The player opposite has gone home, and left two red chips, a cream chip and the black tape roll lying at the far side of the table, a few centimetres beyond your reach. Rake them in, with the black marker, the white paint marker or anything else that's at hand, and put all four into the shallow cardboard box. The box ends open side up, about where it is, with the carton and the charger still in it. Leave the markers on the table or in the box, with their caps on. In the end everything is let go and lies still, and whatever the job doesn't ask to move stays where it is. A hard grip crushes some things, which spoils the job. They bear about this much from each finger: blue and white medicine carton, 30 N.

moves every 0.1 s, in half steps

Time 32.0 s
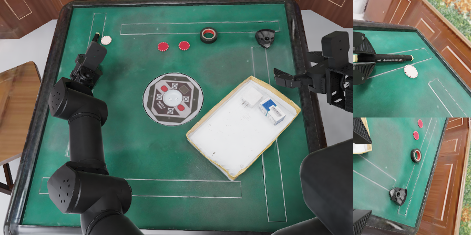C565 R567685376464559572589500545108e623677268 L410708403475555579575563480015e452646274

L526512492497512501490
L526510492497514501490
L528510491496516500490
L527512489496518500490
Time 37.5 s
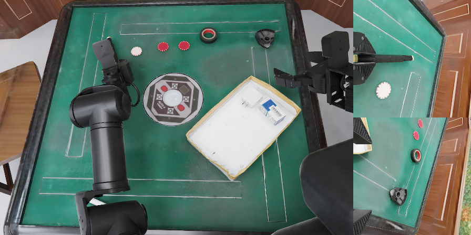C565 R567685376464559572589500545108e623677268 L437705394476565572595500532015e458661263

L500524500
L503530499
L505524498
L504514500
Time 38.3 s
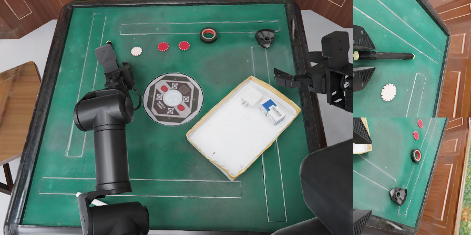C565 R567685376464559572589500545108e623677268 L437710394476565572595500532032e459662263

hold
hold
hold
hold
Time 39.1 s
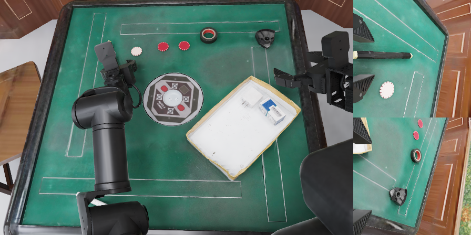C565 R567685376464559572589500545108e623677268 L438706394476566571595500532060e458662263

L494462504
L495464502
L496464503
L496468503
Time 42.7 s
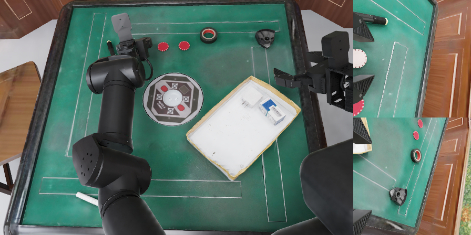C565 R567685376464559572589500545108e623677268 L450704415484567573598500522061e463642284

L500524500
L501530498
L500524500
L500520500
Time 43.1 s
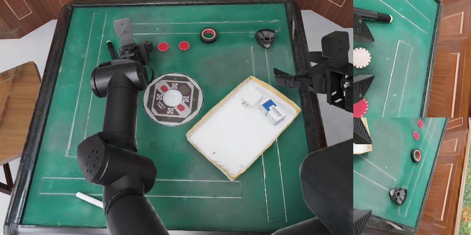C565 R567685376464559572589500545108e623677268 L451709415484567573598499522061e465642285

L498518499
L497510501
L497506501
L498504499499500502460
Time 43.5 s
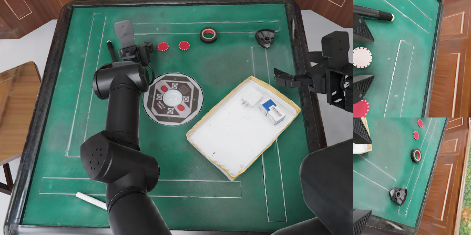C565 R567685376464559572589500545108e623677268 L451711415484567573598500522057e466642285

L499504497499500502460
L500506496498500499460
L500506496498500499464
L500504496498498499464
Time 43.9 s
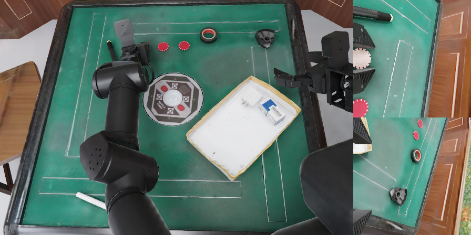C565 R567685376464559572589500545108e623677268 L451710415484567573598500522038e466642285

L500506496498498499464
L499494497
L499482497
L498470499
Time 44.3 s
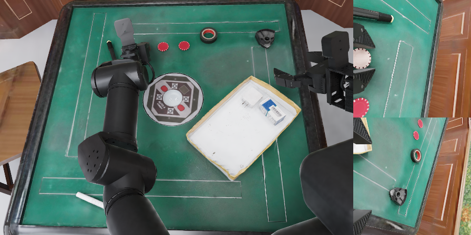C565 R567685376464559572589500545108e623677268 L451708414483567572597500522038e465642285

L497466501
L497466501
L497478501
L498488504
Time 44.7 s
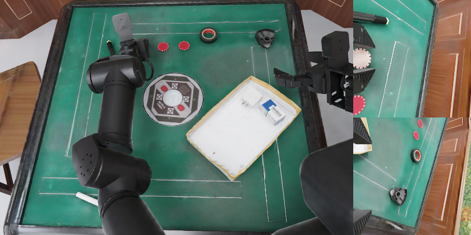C565 R567685376464559572589500545108e623677268 L451704414484567572598500522038e462642284

L496494503
L496494503
L499494502
L499496502
L499496502
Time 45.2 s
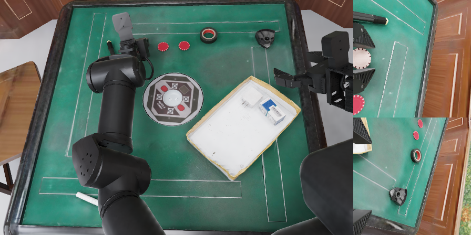C565 R567685376464559572589500545108e623677268 L451704414484567572597500522038e462642284

hold
hold
hold
hold
L503494504502502501490e496500498
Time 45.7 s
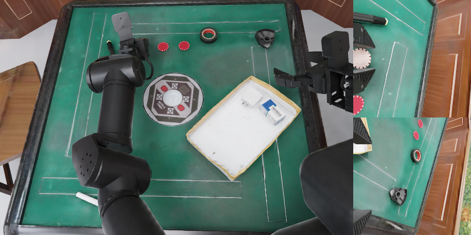C565 R567685376464559572589500545108e623677268 L451703415484567572597500522038e462642284

L511476510505504504490e493500497
L526452519510506507490e489498495
L545430526515510509490e484496492
L566418524518514513490e478494490
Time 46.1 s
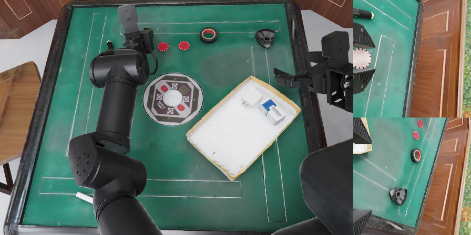C565 R567685376464559572589500545108e623677268 L457693418484560578598503518038e460641283

L586414514518518513490e475492488
L610420501518522513490e471490486
L627432482515524509490e469490486
L645454459512526508490e468488483
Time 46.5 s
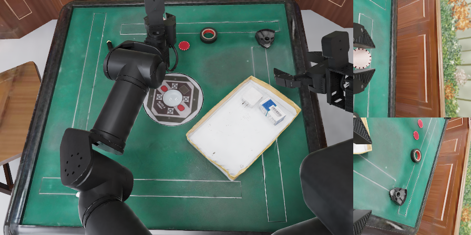C565 R567685376464559572589500545108e623677268 L479677417491550586600508506038e454639280

L651474436508526506490e466488482
L651502407502528505490e465488479
L646524385495528502490e464488477
L633540366489526499490e467488476
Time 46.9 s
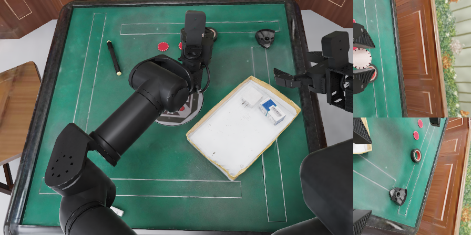C565 R567685376464559572589500545108e623677268 L507677398506550587599509488038e447637276

L618550352485522500490e467488476
L600560343481520498490e470490475
L583560340479518497490e472490476
L563556346478514499490e473490477
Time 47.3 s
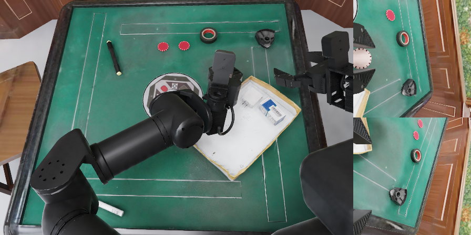C565 R567685376464559572589500545108e623677268 L526688368517560578597504476038e441635271

L549546362478512499490e478492481
L534536384481510498490e482492483
L521526413486506498490e486494487
L512518446491504500490e493498492
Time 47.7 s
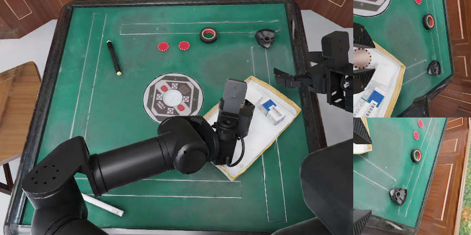C565 R567685376464559572589500545108e623677268 L532695348521569570596500471038e438633268

L505508476e497500496
L500504491
L499504497
L499504497
L499504497
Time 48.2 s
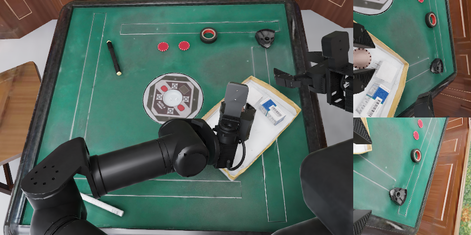C565 R567685376464559572589500545108e623677268 L532695346522569569595500470038e438633268

hold
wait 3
L500512500
L500524500
L502534496
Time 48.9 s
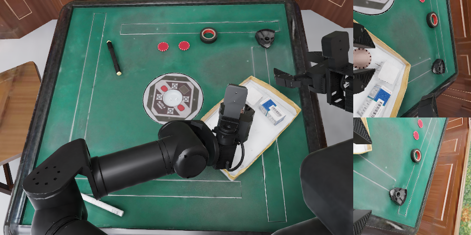C565 R567685376464559572589500545108e623677268 L532697346521569569595501470038e438634267

L504534497
L504532497
L501532498
L502534496
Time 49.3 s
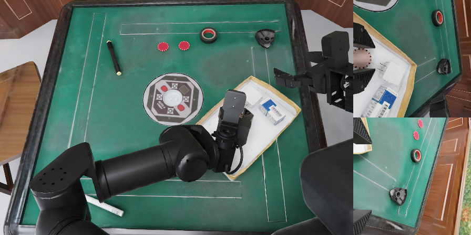C565 R567685376464559572589500545108e623677268 L532703346521569569595500470038e439637267

L502528496
L504520497
L503514499
L503508499500500500514
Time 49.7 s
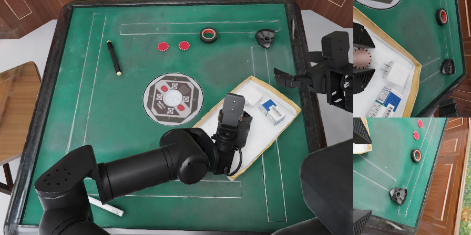C565 R567685376464559572589500545108e623677268 L532707346521569569595500470038e440639267

L503504499500500500513
L503502499501500498511
L502502501500500500505
hold
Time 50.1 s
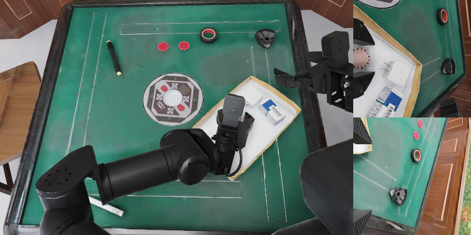C565 R567685376464559572589500545108e623677268 L532708345521569569595500470049e440639267

hold
hold
L499486502
L499474502
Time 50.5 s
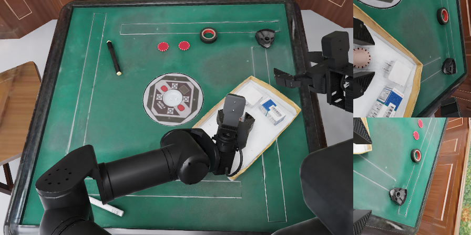C565 R567685376464559572589500545108e623677268 L532707345521570568595500470049e440638267

L501466503
L501472503
L501474503501500498512
L499470502501500498512
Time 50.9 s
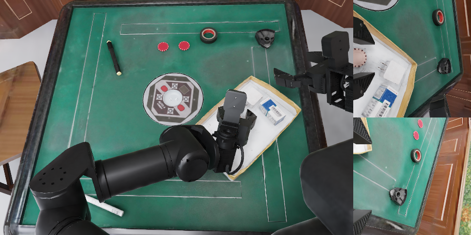C565 R567685376464559572589500545108e623677268 L532703345522570568595500470052e439637267

L499466502500500500510
L501464503
L501474503
L501486503
